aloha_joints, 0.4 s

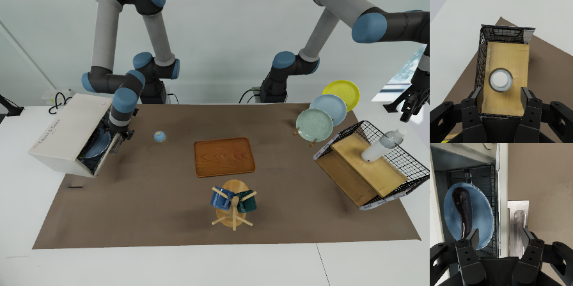R joints -187 -80 112 -120 -120 185, 496 -466 172, -9 -49 -87, 18 85 -50, 60. L joints -175 -81 78 -105 -81 -24, 611 636 420, 29 18 -94, 51 -86 -1, 52. Camera 1036 -45 901, -56 3 -83, 4 100 2
[-3.057, -1.417, 1.362, -1.834, -1.420, -0.424, 0.61, -3.271, -1.391, 1.957, -2.100, -2.093, 3.223, 0.71]

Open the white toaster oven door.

[-3.057, -1.417, 1.362, -1.834, -1.420, -0.424, 0.61, -3.215, -1.342, 1.950, -2.105, -2.088, 3.288, 0.71]
